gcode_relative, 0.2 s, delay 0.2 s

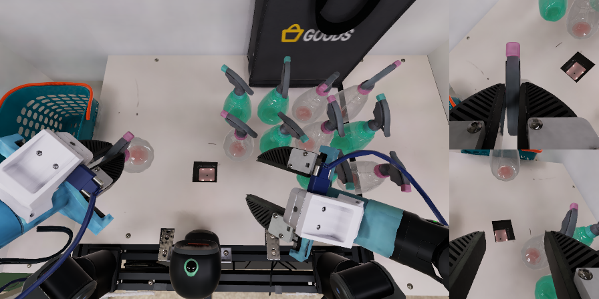R 187 -84 230, 39 73 -56, 92 -26 30, 59. L 226 172 250, 62 -26 -74, -65 -70 -29, 12. Camera 140 -26 583, 28 1 -96, 1 -100 -1

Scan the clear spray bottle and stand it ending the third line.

T1 G91 G1 X-0.1 Y1.0 Z0.0 A0.1 B-0.1 C0.5 S59.4
T2 G91 G1 X-3.8 Y-15.0 Z-2.5 A0.0 B0.3 C-4.4 S0.0
